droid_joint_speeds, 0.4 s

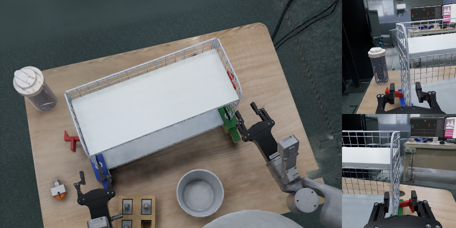R joints -13 48 -45 -97 22 -38 -32, 394 -201 182, 97 24 5, 24 -97 4, 40. L joints 42 7 6 -102 1 -32 10, 335 219 182, 100 1 3, 1 -100 -3, 39. Camera 110 77 1217, 30 -8 -95, -25 -97 0

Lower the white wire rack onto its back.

[0.00, -0.20, 0.01, 0.14, -0.22, -0.11, -0.15, 0.43, -0.14, 0.01, 0.15, 0.23, 0.13, -0.27, 0.30, 0.43]
